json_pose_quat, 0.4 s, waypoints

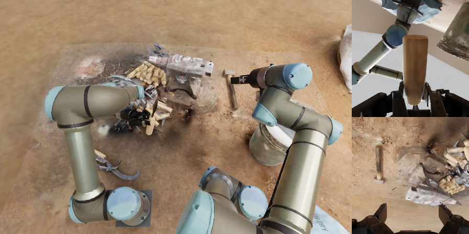R 480 -244 583, 65 18 -74, -20 98 6, 87. L 384 177 384, -43 -86 28, 78 -51 -35, 35. Camera -87 48 1197, 52 0 -86, -1 -100 0
{"right": {"position": [0.480, -0.244, 0.583], "rotation": [0.356, -0.081, 0.929, 0.066], "gripper": 0.087}, "left": {"position": [0.384, 0.177, 0.384], "rotation": [0.285, 0.441, 0.405, -0.749], "gripper": 0.035}}

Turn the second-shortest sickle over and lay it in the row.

{"right": {"position": [0.517, -0.097, 0.530], "rotation": [0.427, -0.178, 0.868, 0.181]}, "left": {"rotation": [0.285, 0.440, 0.406, -0.749], "gripper": 0.000}}
